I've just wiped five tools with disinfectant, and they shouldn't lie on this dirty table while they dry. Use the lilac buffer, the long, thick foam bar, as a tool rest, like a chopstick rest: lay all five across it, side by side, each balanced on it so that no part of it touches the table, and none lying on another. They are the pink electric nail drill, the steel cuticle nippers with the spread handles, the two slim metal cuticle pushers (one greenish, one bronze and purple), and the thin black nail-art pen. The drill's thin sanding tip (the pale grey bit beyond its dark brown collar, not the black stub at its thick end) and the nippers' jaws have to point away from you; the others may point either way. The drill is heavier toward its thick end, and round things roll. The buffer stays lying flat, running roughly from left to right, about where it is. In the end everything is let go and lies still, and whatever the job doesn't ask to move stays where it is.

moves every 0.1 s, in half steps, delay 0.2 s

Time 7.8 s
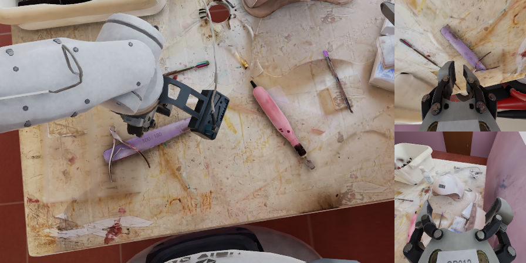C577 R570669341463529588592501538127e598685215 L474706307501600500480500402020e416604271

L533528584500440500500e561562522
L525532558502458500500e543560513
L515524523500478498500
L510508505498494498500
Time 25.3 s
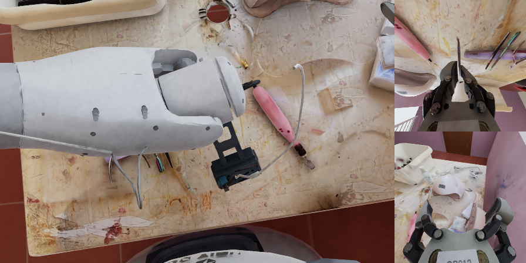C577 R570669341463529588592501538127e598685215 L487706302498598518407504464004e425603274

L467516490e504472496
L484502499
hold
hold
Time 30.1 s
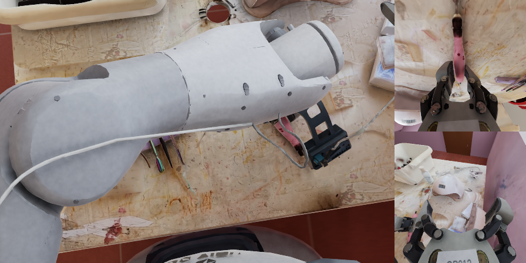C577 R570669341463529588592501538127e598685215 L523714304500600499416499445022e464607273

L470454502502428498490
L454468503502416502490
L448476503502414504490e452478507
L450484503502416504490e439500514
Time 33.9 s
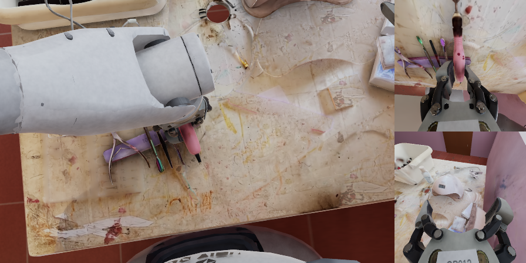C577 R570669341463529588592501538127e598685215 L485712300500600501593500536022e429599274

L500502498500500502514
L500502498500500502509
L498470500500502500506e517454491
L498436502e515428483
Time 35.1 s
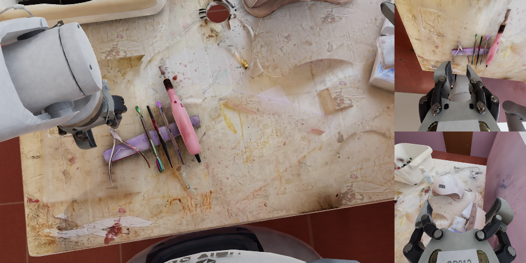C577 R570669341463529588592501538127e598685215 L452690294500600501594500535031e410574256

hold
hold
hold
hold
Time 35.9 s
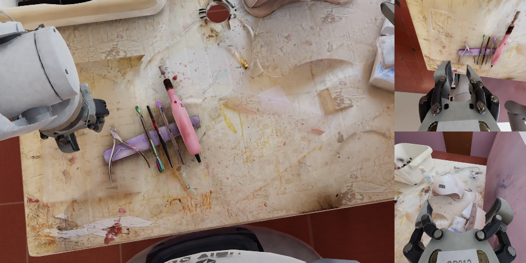C577 R570669341463529588592501538127e598685215 L450690293500600500593500536031e407573253

hold
hold
hold
hold
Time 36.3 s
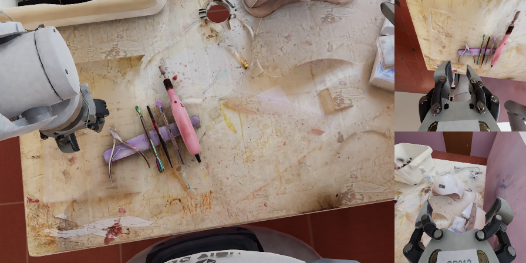C577 R570669341463529588592501538127e598685215 L450689293500600500593500536031e407573253

hold
hold
hold
hold
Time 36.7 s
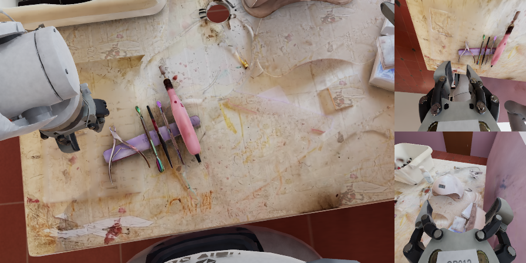C577 R570669341463529588592501538127e598685215 L450689293500600500593500536031e407573253

done
